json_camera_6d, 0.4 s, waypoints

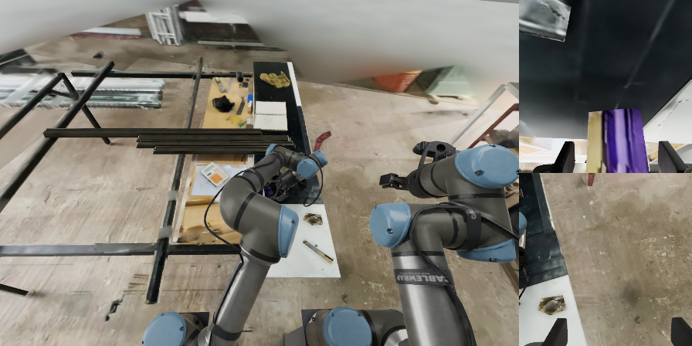R 421 48 676, 13 18 97, 95 24 -18, 88. L 45 101 1113, -71 55 44, 21 76 -61, 72. Camera 1027, 2 -62 -78
{"right": {"position": [0.421, 0.048, 0.676], "rotation": [0.265, -0.954, 0.142, 0.955, 0.239, -0.176], "gripper": 0.088}, "left": {"position": [0.045, 0.101, 1.113], "rotation": [0.678, 0.341, 0.652, 0.208, 0.761, -0.615], "gripper": 0.072}}

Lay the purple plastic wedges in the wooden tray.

{"right": {"position": [0.421, 0.048, 0.676], "rotation": [0.269, -0.953, 0.140, 0.954, 0.242, -0.179], "gripper": 0.088}, "left": {"position": [0.045, 0.098, 1.112], "rotation": [0.679, 0.338, 0.652, 0.208, 0.763, -0.612], "gripper": 0.015}}
